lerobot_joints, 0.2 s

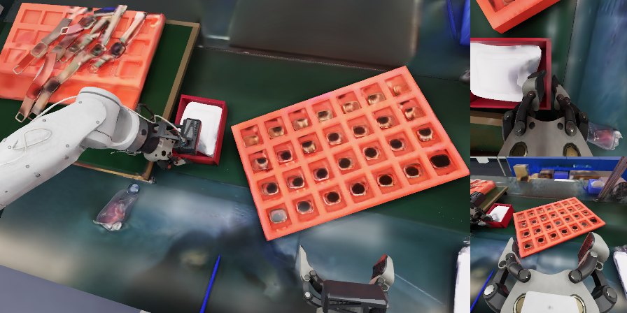R joints -126 -79 97 -135 -79 -4 17, 358 -245 198, 95 13 -27, 14 -99 0, 121. L joints 30 -65 -21 -55 55 -53 -28, 490 108 31, 5 -50 -86, -99 -10 0, 9. Camera 338 -135 710, 25 18 -95, 24 -96 -12
{"right_j1.pos": -126.0, "right_j2.pos": -79.0, "right_j3.pos": 96.6, "right_j4.pos": -135.5, "right_j5.pos": -78.6, "right_j6.pos": -4.3, "right_j7.pos": 16.5, "right_grip.pos": 100, "left_j1.pos": 29.5, "left_j2.pos": -64.9, "left_j3.pos": -21.0, "left_j4.pos": -55.0, "left_j5.pos": 55.5, "left_j6.pos": -52.9, "left_j7.pos": -27.9, "left_grip.pos": 7}

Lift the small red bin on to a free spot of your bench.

{"right_j1.pos": -126.0, "right_j2.pos": -79.0, "right_j3.pos": 96.6, "right_j4.pos": -135.5, "right_j5.pos": -78.6, "right_j6.pos": -4.3, "right_j7.pos": 16.5, "right_grip.pos": 100, "left_j1.pos": 29.3, "left_j2.pos": -64.1, "left_j3.pos": -21.3, "left_j4.pos": -56.6, "left_j5.pos": 54.0, "left_j6.pos": -52.9, "left_j7.pos": -29.8, "left_grip.pos": 0}
